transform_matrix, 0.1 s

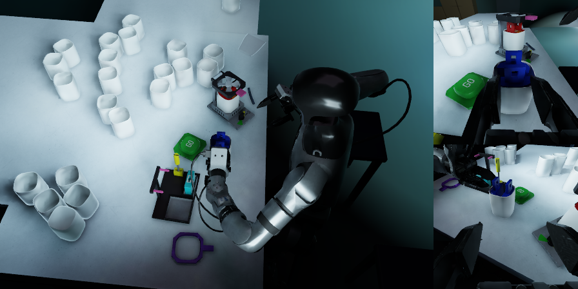R 175 -167 137, 70 60 -37, 65 -76 -1, 79. L 276 -7 106, 29 -94 -19, -96 -30 -2, 37. Camera 58 608 1090, 20 -53 -83, -94 -35 0
right matrix: 0.289 0.650 0.703 0.175 0.239 -0.760 0.604 -0.167 0.927 -0.007 -0.375 0.137; gripper: 0.079
left matrix: 0.039 -0.955 0.294 0.276 -0.183 -0.296 -0.938 -0.007 0.982 -0.017 -0.186 0.106; gripper: 0.037

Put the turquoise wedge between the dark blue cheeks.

right matrix: 0.289 0.649 0.704 0.175 0.239 -0.761 0.603 -0.167 0.927 -0.006 -0.375 0.137; gripper: 0.080
left matrix: 0.058 -0.930 0.362 0.271 -0.174 -0.367 -0.914 0.017 0.983 -0.010 -0.184 0.121
